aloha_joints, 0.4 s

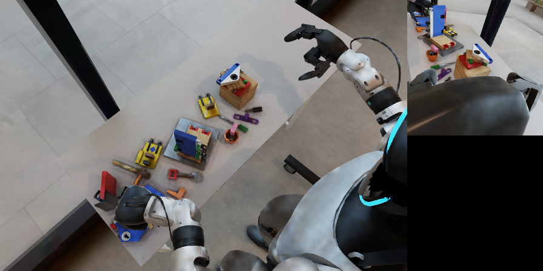R joints 8 -47 -25 4 19 9 13, 287 -322 168, 56 77 -30, 83 -50 26, 100, tips -25 25 128, -31 139 123, -51 43 53. L joints -35 37 -55 14 21 65 4, 321 218 21, 0 1 -100, 98 21 1, 66, tips 22 40 129, 21 113 127, 47 33 51. Camera 134 191 719, 28 -30 -91, -73 -68 0
[-0.617, 0.638, -0.960, 0.243, 0.364, 1.138, 0.067, 0.68, 0.022, 0.040, 0.129, 0.021, 0.113, 0.127, 0.047, 0.033, 0.051, 0.141, -0.818, -0.438, 0.070, 0.331, 0.149, 0.226, 1.00, -0.025, 0.025, 0.128, -0.031, 0.139, 0.123, -0.051, 0.043, 0.053]

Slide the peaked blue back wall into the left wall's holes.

[-0.638, 0.673, -0.980, 0.174, 0.371, 1.187, 0.013, 0.43, 0.022, 0.040, 0.129, 0.021, 0.113, 0.127, 0.047, 0.033, 0.051, 0.141, -0.818, -0.438, 0.070, 0.331, 0.149, 0.226, 1.00, -0.025, 0.025, 0.128, -0.031, 0.139, 0.123, -0.051, 0.043, 0.053]
